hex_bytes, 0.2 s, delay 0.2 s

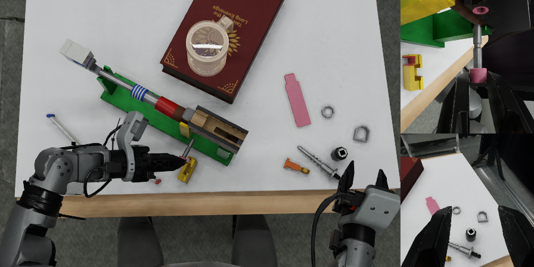R 271 740 74, 29 34 90, 95 0 -31, 44. L -40 820 100, 89 45 9, 45 -86 -23, 15. Camera 952, 0 98 18, 100 0 0

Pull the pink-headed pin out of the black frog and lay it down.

80080080080080080074F82A7437A39A3856822FFF
